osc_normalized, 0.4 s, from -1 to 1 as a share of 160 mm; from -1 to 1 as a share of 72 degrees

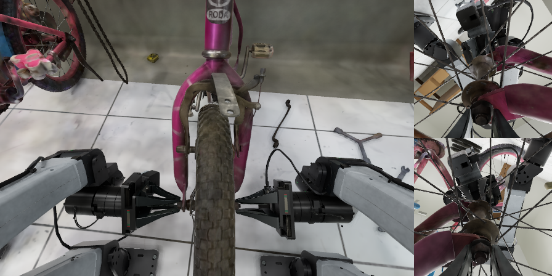R 124 -67 182, -2 100 -6, -93 -4 -38, 18. L 120 73 191, 0 -100 -8, 75 -5 66, 18. Camera 57 -5 564, 50 4 -86, 4 -100 -2

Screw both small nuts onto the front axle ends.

[-0.002, -0.002, 0.002, -0.001, 0.357, -0.025, 0.76, 0.001, -0.004, 0.003, -0.003, -0.332, -0.030, 0.76]
